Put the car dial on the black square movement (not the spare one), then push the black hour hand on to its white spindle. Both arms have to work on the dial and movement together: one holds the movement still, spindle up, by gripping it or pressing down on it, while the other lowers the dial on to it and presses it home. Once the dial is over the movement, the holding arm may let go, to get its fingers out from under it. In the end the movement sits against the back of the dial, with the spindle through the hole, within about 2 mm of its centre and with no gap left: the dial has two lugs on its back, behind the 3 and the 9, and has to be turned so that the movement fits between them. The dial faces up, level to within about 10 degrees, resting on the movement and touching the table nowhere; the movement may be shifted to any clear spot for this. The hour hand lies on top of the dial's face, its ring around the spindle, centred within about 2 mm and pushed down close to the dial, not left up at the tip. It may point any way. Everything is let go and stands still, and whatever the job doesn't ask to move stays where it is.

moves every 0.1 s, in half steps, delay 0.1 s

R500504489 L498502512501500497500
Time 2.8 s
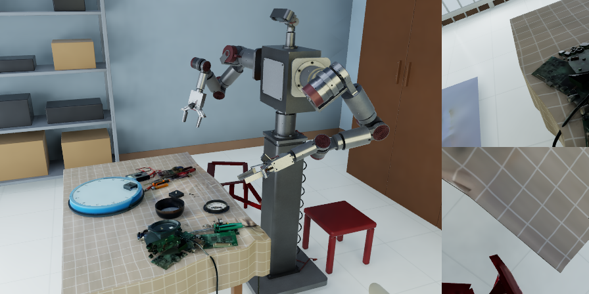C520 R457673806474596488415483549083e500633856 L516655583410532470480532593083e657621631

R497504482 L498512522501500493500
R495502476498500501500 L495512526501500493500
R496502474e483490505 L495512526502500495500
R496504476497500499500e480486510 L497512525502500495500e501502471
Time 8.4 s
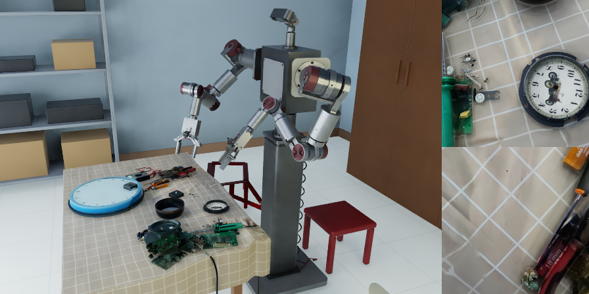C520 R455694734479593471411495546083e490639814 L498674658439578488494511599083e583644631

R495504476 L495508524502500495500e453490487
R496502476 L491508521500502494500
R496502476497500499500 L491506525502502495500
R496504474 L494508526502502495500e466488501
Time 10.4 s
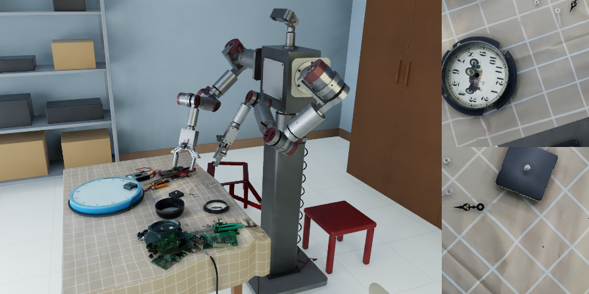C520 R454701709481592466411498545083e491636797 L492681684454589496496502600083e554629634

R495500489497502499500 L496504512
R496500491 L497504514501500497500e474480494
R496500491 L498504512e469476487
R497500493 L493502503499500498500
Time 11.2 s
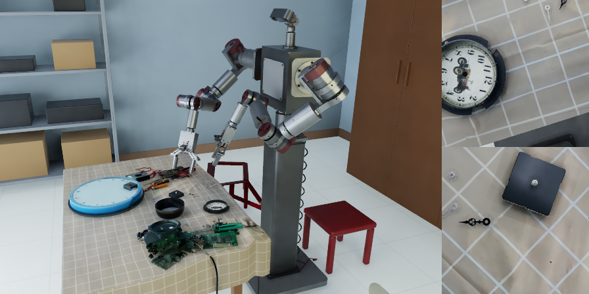C520 R454702705481592465411499545083e492635794 L492682688457590497496501600083e548624634

R497498497 L494500502
R497498497497500499500 L497502503501500497500
R494498496 L499504503
R495500498 L499504503e484484492
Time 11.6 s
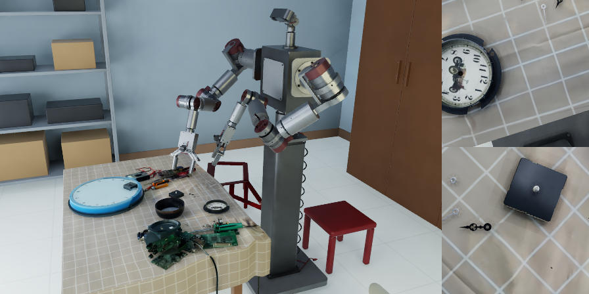C520 R453702703481592464410499544083e492635793 L491682689458590497496501600083e545621633

R497498497 L500502504e481480491
R495498498 L496500502
R495498498 L497502503
R497498497 L500502504
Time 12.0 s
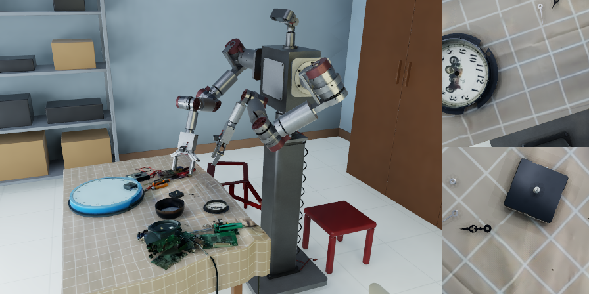C520 R453703703482592464410499545083e492635793 L491682690458591498496501600083e542618632

R497498497 L500502504501500497500e484482492
R496496495 L500504504e481478491
R497496497 L494500500
R495498498
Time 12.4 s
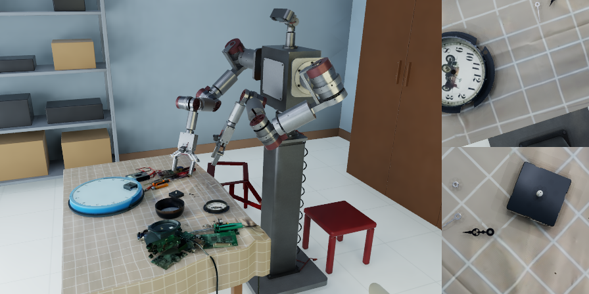C520 R454703702482592464410500544083e492635792 L490683691459591498496500600083e540616632

R496498500
R496496502 Le494494496
R496496502 Le494494496
R494498502
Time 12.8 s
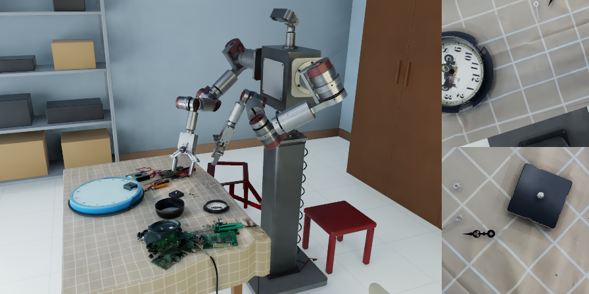C520 R453703702482592464410500545083e492635792 L491683691459591498496500600083e540615632

hold
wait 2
R500510504490506506500
R499520509480510515500
R505532517479512517500
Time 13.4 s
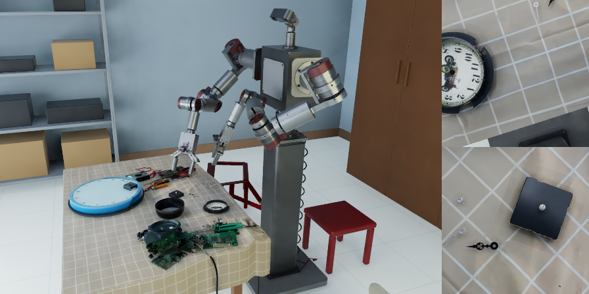C520 R453703700476587457412499548083e496638798 L491683691459591498496500600083e540615632

R505532517478512515500
R506534519478512515500
R503532518480512515500
R506524515490506508500
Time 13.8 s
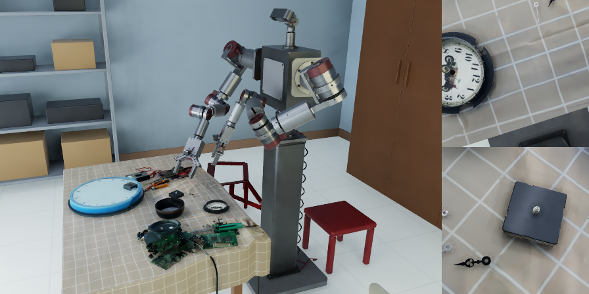C520 R453709703461575446418498557083e507646811 L490683691459591498496500600083e540615632

R503518512490506508500
R501516508484508513500
R506520510487506510500
R506518508489506509500
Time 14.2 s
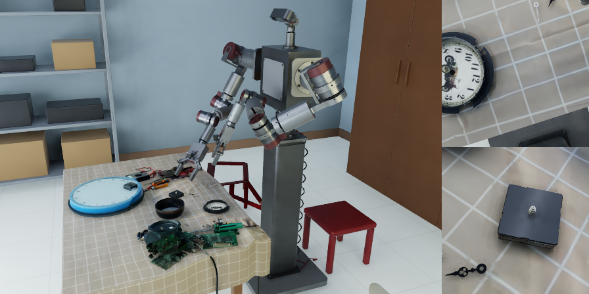C520 R454711705453566442421497561083e515648817 L490683691459591498496500600083e540615632

R504518509489506509500
R501518513490506508500
R503512507490506508500
R504512505492504508500
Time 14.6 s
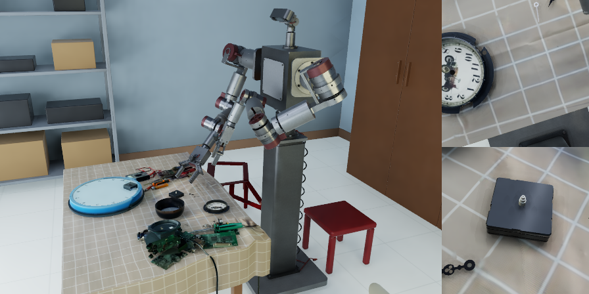C520 R452714706446559439424497565083e522649820 L490683691459591498496500600083e540615632

R504512505492504506500
R504510505492504506500
R504510505493504505500
R503510503495504504500
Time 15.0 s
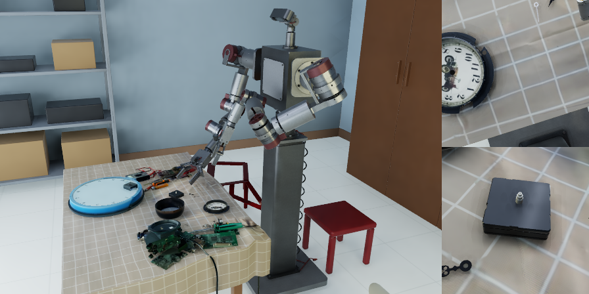C520 R452716708441551438426497568083e529649819 L490683691459591498496500600083e540615632

R503508503495502504500
R504506500
R502506504496502502500
R501504502494504502500
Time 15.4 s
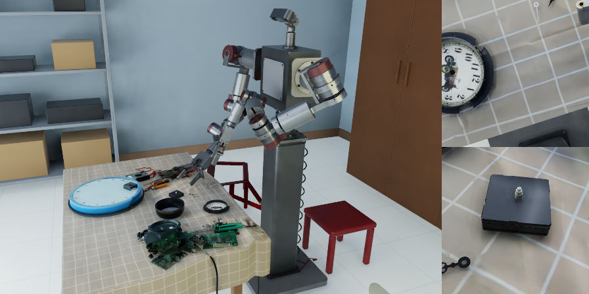C520 R452717708439548437428498569083e534649817 L490683691459591498496500600083e540615632

R503506501495502504500
R503506501
R503504501496502502500
R501504502494504502500
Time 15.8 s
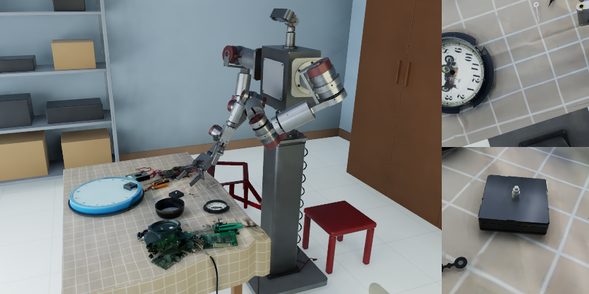C520 R452718708436544437429498570083e538648814 L490683691459591498496500600083e540615632

R503506501
R504504500496502502500
R501504502495502504500
R503506501
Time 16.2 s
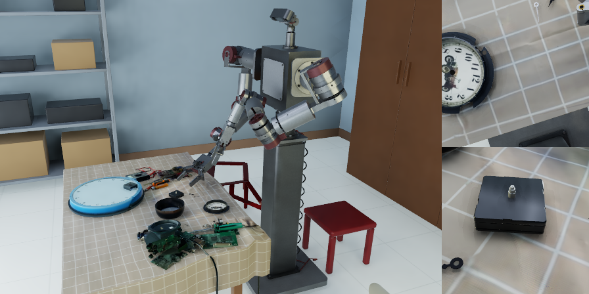C520 R452719709434541436430499571083e542647809 L490683691459591498496500600083e540615632

R504504500496502502500
R503502501496502502500
hold
hold
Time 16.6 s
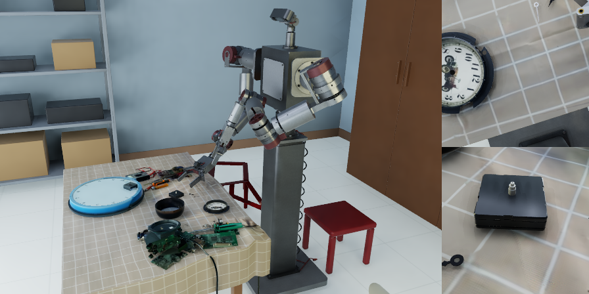C520 R453719709433539436431500572083e543646807 L490683691459591498496500600083e540615632

hold
hold
R497508497
R495516493
R494516492
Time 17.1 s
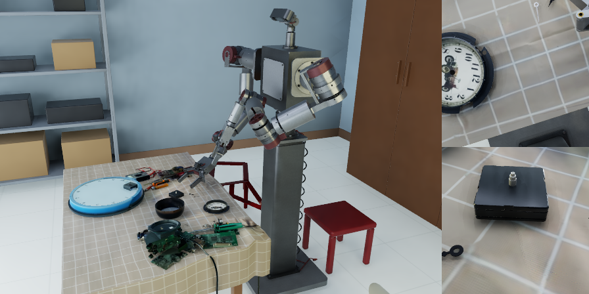C520 R453722709433539437431500572083e542645805 L490683691459591498496500600083e540615632

R495510493
R493508494
R493508494
R495508493
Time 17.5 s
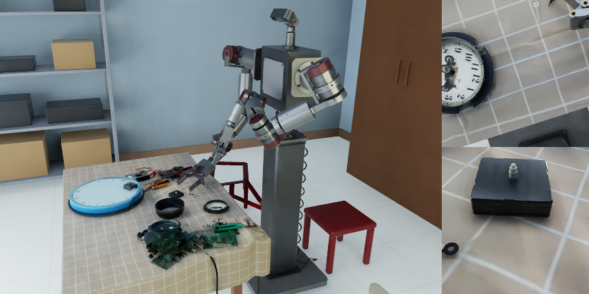C520 R452724708434539437431500572083e539645802 L490683691459591498496500600083e540615632

R495508493499500503500
R495506493
R496506495
R494504496
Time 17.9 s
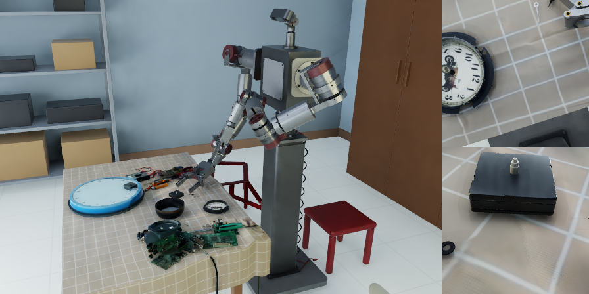C520 R451726707433539436431499572083e536645800 L490683691459591498496500600083e540615632

R494502496
R496502495
R496502495
R494502496
